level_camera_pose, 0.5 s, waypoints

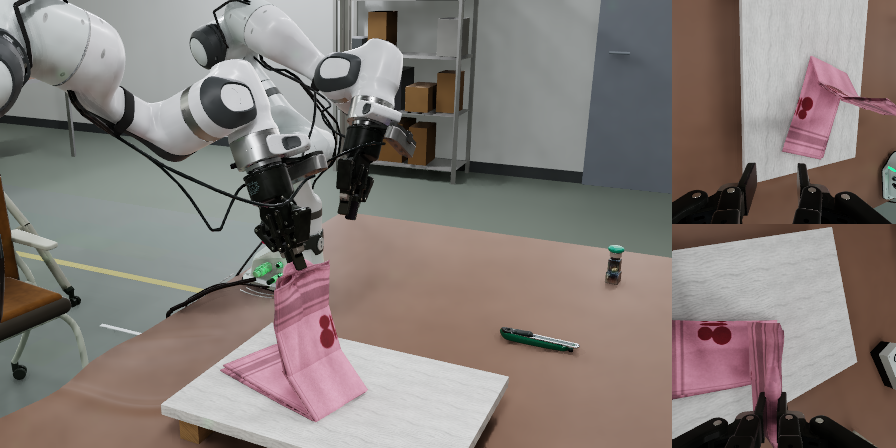R -67 453 1184, 33 89 -32, 65 -46 -61, 12. L 22 431 1413, -22 87 -45, -38 -50 -78, 37. Camera 757, 0 31 95, 100 0 0
R483613546533589468565454439012 L506608603478587455462450422037

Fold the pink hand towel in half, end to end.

R464639565553569450550428452000 L506608603478587456462450422038
